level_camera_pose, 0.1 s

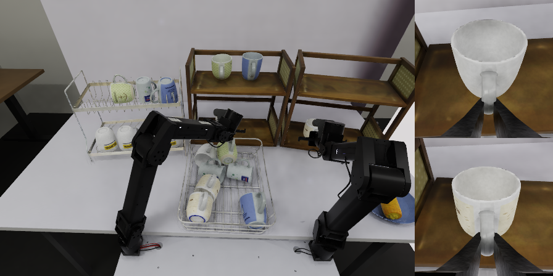R 461 606 723, 22 44 87, 97 -5 -23, 13. L 69 599 777, 5 50 86, 100 4 -9, 13. Camera 704, 0 65 76, 100 0 0
R615651431522544587597495477013 L517650444505550586600504491013

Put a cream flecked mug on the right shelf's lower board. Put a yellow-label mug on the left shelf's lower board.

R617646434523532592597500476000 L517644446505545589600501494000
